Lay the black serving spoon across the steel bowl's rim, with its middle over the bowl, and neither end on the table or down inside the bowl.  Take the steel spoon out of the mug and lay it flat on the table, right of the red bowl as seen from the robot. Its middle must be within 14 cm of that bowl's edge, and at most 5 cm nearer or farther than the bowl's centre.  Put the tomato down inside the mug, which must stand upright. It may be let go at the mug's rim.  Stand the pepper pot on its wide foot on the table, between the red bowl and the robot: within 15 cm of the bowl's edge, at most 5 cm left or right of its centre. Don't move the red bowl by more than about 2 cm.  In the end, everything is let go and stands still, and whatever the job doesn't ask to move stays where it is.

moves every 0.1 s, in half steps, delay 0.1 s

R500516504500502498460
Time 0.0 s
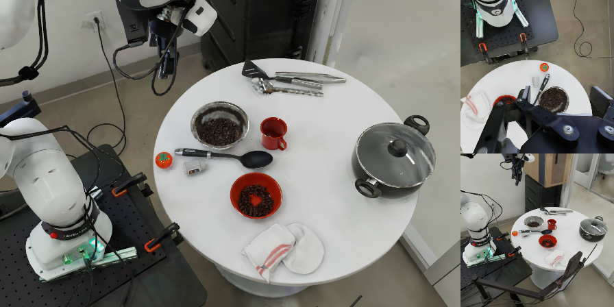C557 R460682432471595507471484594088e383616357

R500530508500504498460
R501558518500508494461
R499580524498512492471
R497584526498514492481
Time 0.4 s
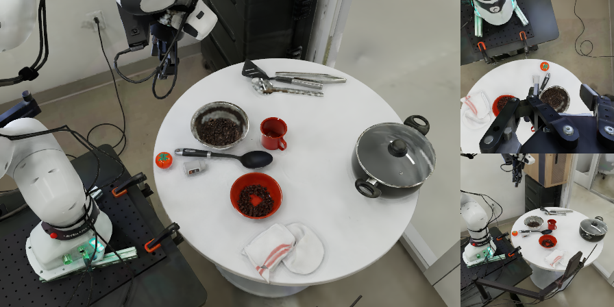C557 R461686433473596508472484595059e383616357

R496590528498516492491
R498592530500518492500
R498594532500518492500
R498596532500518492500
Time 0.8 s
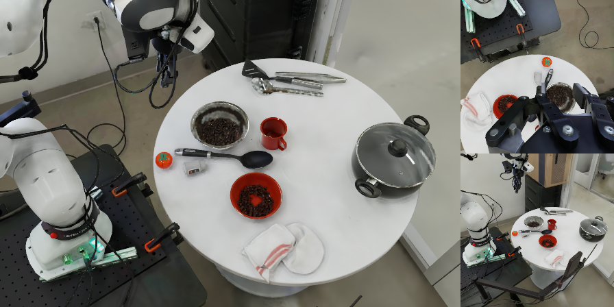C557 R461699437477597507477488596044e383616358

R498596532500518492500
R498596532500518492500
R498596532500518492500
R498596532500518492500
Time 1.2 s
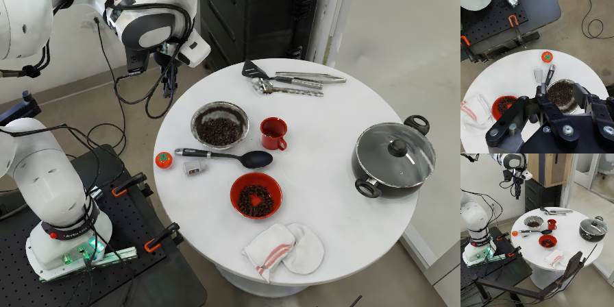C557 R461714441482598507483490598044e385615361

R498596532500518492500
R496596532498518492500
R496596534498518492500
R498596534498518492500
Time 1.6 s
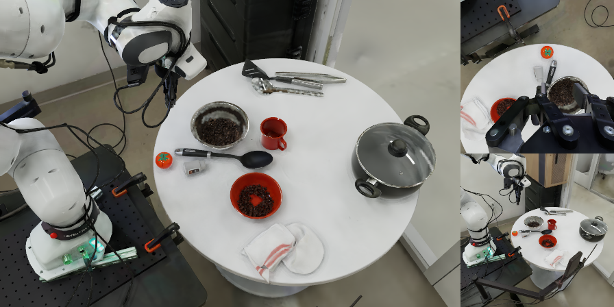C557 R461728445487599507490492599044e389614366

R498596534498518492500
R498598534498518494500
R500598532498518494500
R502600532498516494500
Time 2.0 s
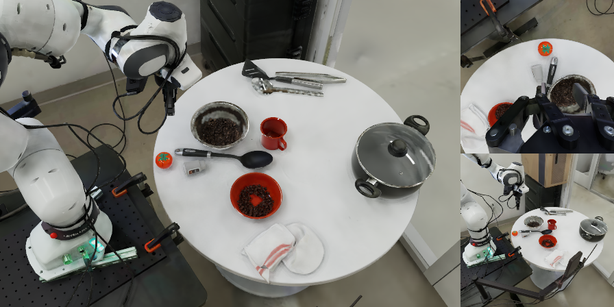C557 R460744450492600506498494600044e398613374

R506600530496516492500
R508602528494516492500
R508602528494516492500
R508602530496516492500
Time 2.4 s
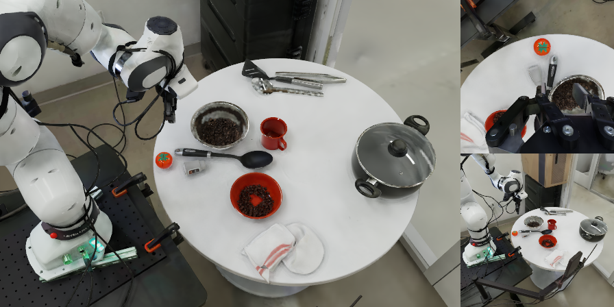C557 R460758454497600504505496600044e410614384

R508600534496516494500
R508572530498512496500
R508566532498512498500
R514558527500510496500
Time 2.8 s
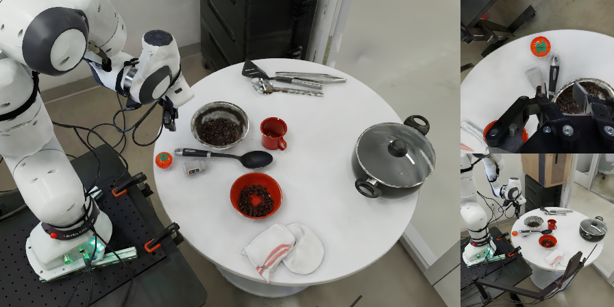C557 R459769456500600502510498599044e421617391

R513554525498510496500
R509552524498508496500
R505544524498508498500
R505534522500506498500
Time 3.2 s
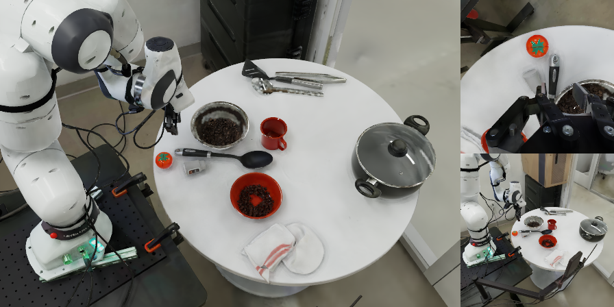C557 R460777458501600500514500599044e429621397

R507526520500506496500
R509522516500504496500
R509520516
R507520516500504496500
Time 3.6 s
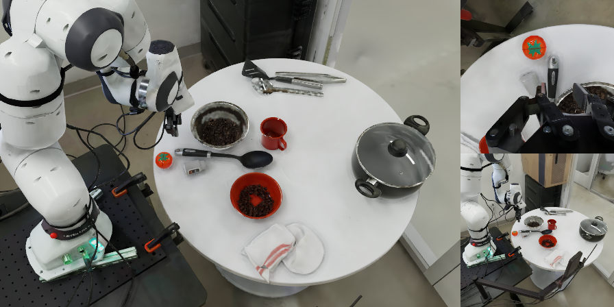C557 R460781460502600500516500599044e432623401

R507522514
R507518512
R507512512
R507506510
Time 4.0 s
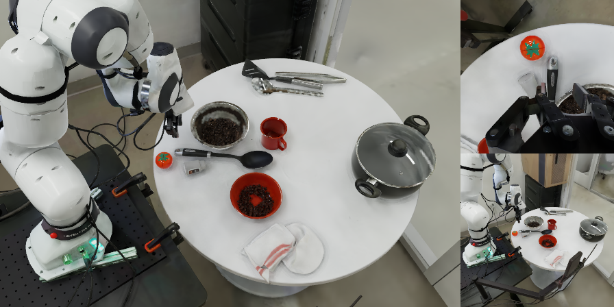C557 R460784460502600499517500599044e433625403

R507502510
R506500508
R506500508
R504500506
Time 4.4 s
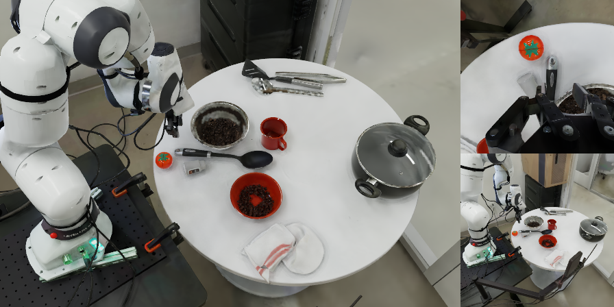C557 R461784461503600499517500598044e434625404

R502500504
hold
hold
hold
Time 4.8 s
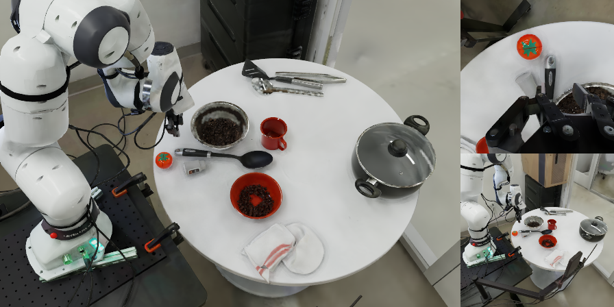C557 R461784462504600500518500598044e433625405

hold
R498504498500500496500
R496506498498500492500
R490534499497502484500
R484562499495502478500
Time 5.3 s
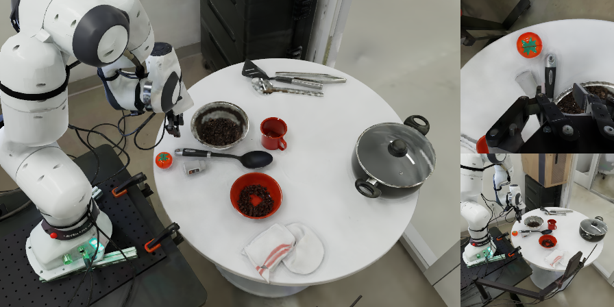C557 R462785461508600499518500598044e432627408

R484560501497500482500
R486576503495500484500
R496584504497502484500
R504592504497502482500
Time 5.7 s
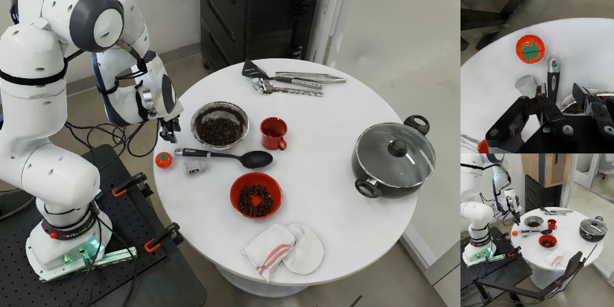C557 R459794461517599497518500598044e426632419

R504574504497500488500
R510572503497500490500
R516564503498500494500
R522558501
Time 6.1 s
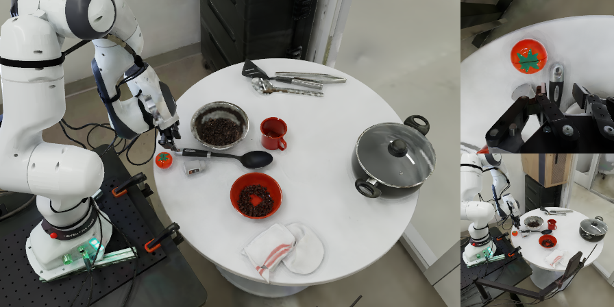C557 R459805461523597496518500598044e420642432

R520552499
R516544499
R512534499
R510526501
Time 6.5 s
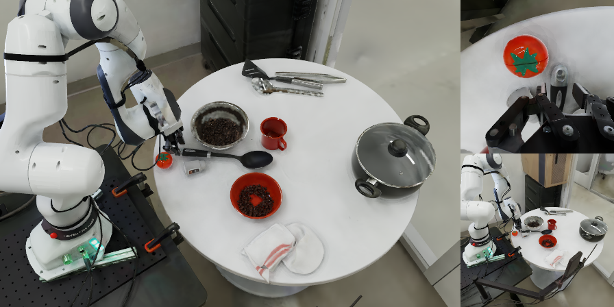C557 R461811460523597495518500598044e419648437

R508520502e493524518
R508518500e495522516
R510518497
R510520495
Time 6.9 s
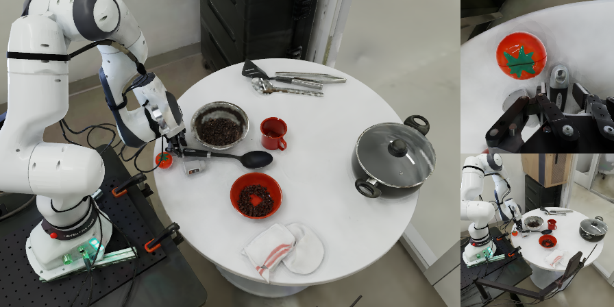C557 R463814461524597496519500598044e419652439

R510516495
R508510498
R506506498
R504502498
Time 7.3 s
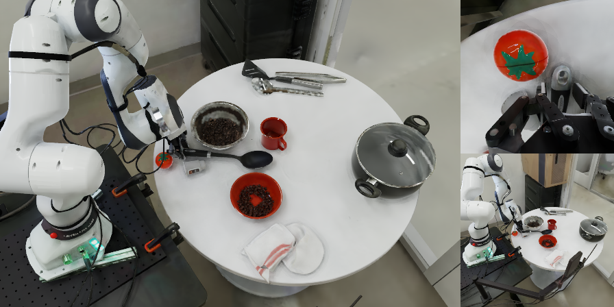C557 R464815460524597495519500598044e419653441

R502502498
hold
hold
R498502496
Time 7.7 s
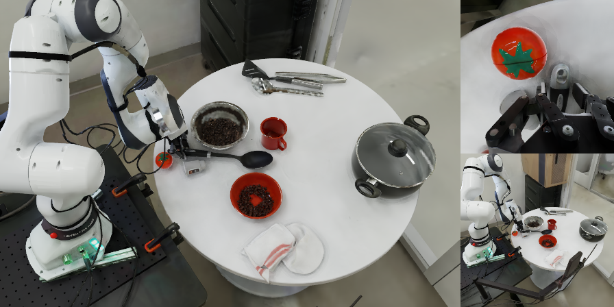C557 R465816461524597496519500598044e419654441

R496502496
R494500496
R494500496
R494498498
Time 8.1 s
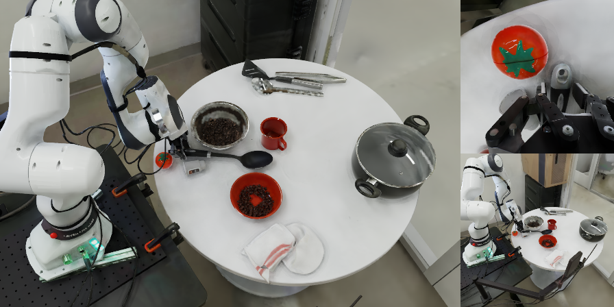C557 R465816460524597495518500598044e419654441

R496498498
hold
hold
hold
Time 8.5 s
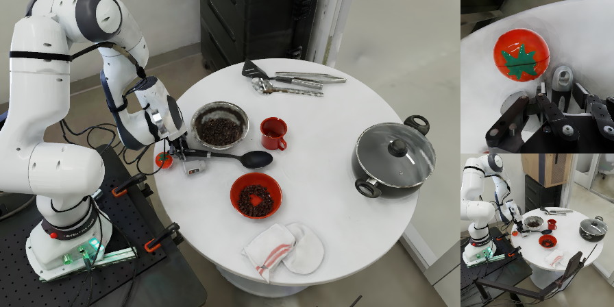C557 R464816460523597495518500598044e419654441

R500496500
R500496500
R500496502
R500496502
R500496500
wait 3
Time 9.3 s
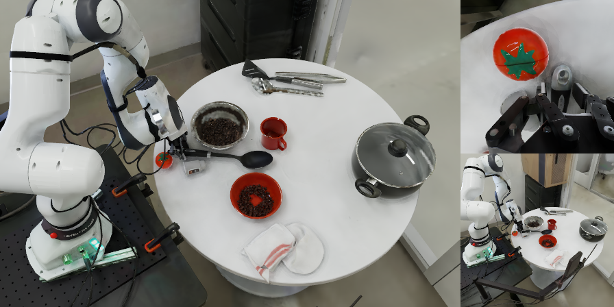C557 R464816460523597496518500598044e420654441

hold
hold
R500500500500500498460e490502505
R500500500500500498460e490502505
R500500500500500498460
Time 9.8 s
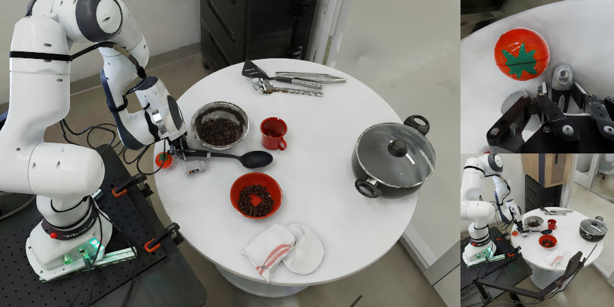C557 R464816460523597496518500598036e420654440

R500500500500500498469
R500500500500500498471
R500500500500500498471
R502500502500500498471
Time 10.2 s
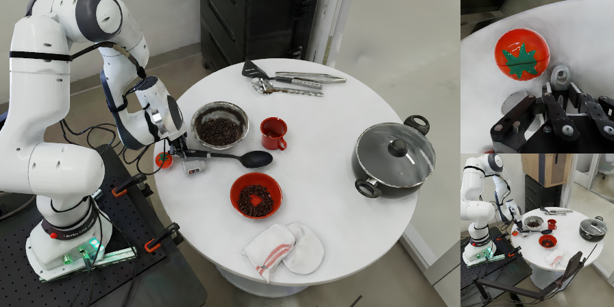C557 R464816460523597496518500598029e419654441

hold
hold
hold
hold
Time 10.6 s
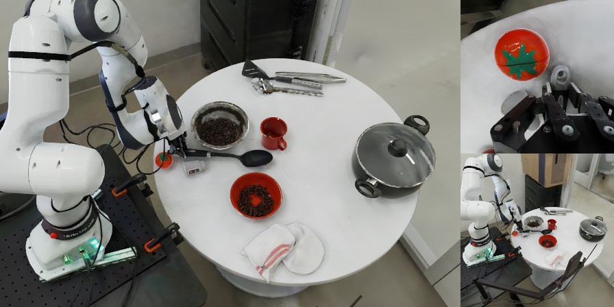C557 R464815460524597496518500598029e418654441

R500494494
R497484486
R492458472
R488432459
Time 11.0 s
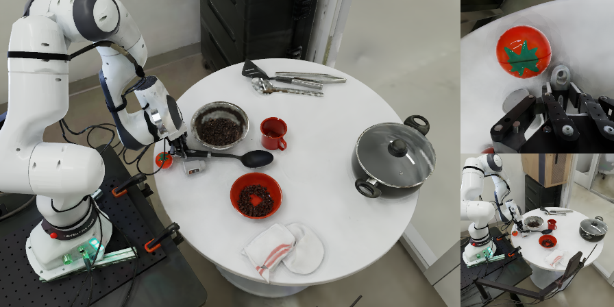C557 R464815459524597495518500598029e418653440

R475400453500498500490
R463374454500494502490
R454352473500484502490
R453338487500474502490
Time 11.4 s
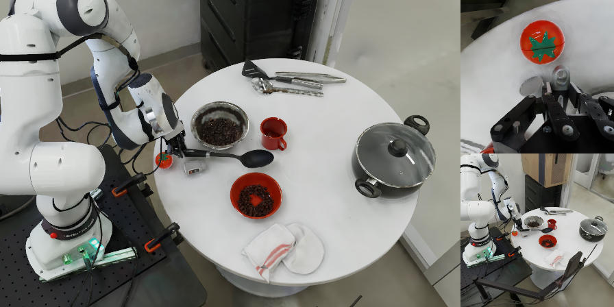C557 R463804454526597496518499598029e414644434

R466372494498478502490
R476412493498484502490
R487450489498492502490
R497476488498494500490
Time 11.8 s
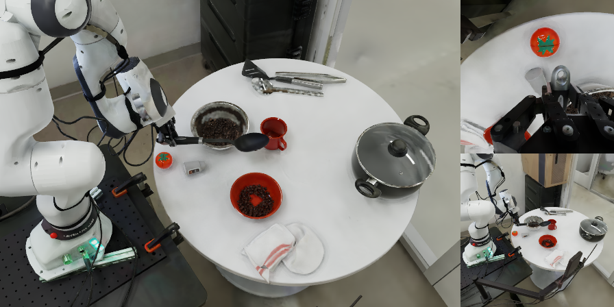C557 R458788454525597499511499599029e413629419

R505488490496494498490
R510492493496494498490
R510492499
R508492504
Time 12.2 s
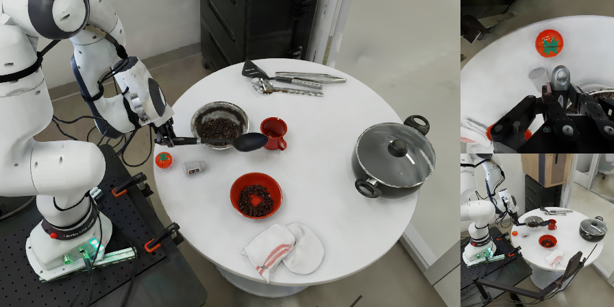C557 R457787452524597498509500600029e413627416

R508492506
R506496504
R504498504
hold
